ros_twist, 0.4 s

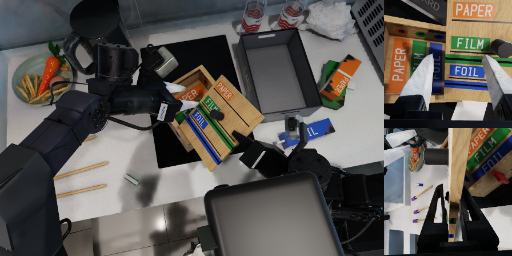R 266 -92 231, 81 40 -43, -10 -63 -77, 9. L 389 -5 238, 10 -81 -58, -89 -33 31, 47. Camera 162 40 743, 29 -7 -96, -24 -97 0

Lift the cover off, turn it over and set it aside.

right_twist: {linear: {x: 0.002, y: -0.002, z: 0.000}, angular: {x: 0.50, y: 0.25, z: -0.26}}
right_gripper: {position: 0.000}
left_twist: {linear: {x: -0.057, y: -0.025, z: 0.029}, angular: {x: -0.07, y: 0.16, z: -0.07}}
left_gripper: {position: 0.048}
